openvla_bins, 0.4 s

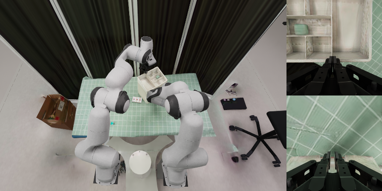R 132 30 1415, -17 29 94, -83 47 -30, 10. L 22 -202 1282, 0 52 85, -83 47 -29, 1. Camera 1265, 0 -51 -86

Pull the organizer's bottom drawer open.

128 130 132 128 128 128 30 129 132 133 128 128 128 0
